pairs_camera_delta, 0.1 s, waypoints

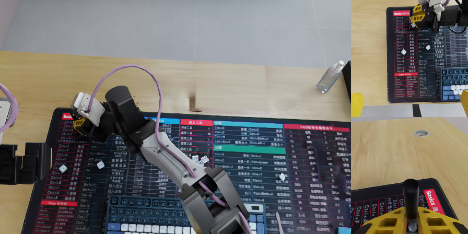R -258 10 868, -91 -5 42, 25 -86 44, 9. L -285 67 572, 4 0 100, 100 4 -4, 94. Camera 852, 1 -47 -88

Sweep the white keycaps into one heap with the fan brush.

R: position x=+50 y=+41 z=+13 rotation rx=-6.0 ry=+5.6 rz=-3.5 grip=-9 | L: position x=+0 y=+0 z=+0
